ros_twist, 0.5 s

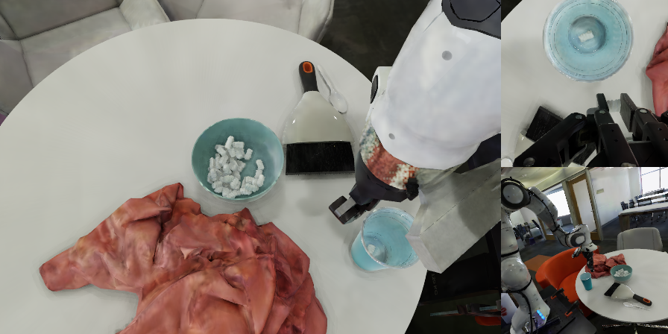R 451 -12 152, -6 -2 -100, 77 63 -5, 19. Camera 599 162 606, 3 -45 -89, -100 -7 0

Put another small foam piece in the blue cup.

twist: {linear: {x: -0.042, y: 0.027, z: -0.001}, angular: {x: 0.01, y: -0.04, z: -0.08}}
gripper: {position: 0.000}
